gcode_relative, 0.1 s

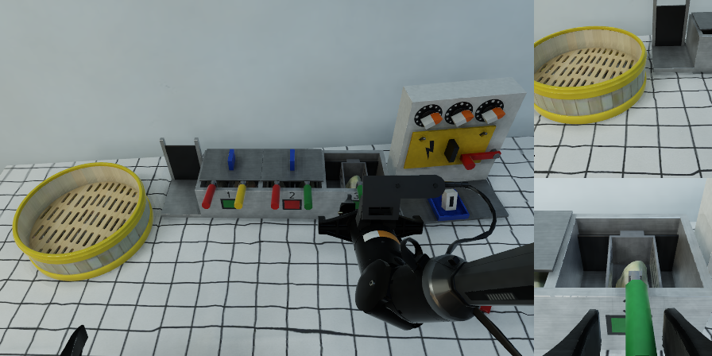R 418 -111 94, 94 -6 -35, -6 -100 1, 33. L 178 292 164, 96 -2 -27, -3 -100 -2, 100. Camera 5 20 564, 71 3 -70, -1 -100 -5

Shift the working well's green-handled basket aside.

T1 G91 G1 X-0.2 Y0.5 Z-0.2 A0.0 B0.0 C0.0 S32.4
